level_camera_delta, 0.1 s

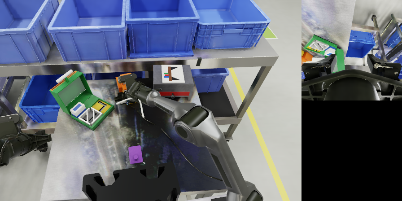R -90 701 631, -19 78 59, -95 0 -32, 65. L -388 579 330, -17 77 62, -97 0 -26, 73. Camera 739, 0 76 66, 100 0 0

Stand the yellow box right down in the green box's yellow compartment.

R500500500500500500458 L500500500500500500501
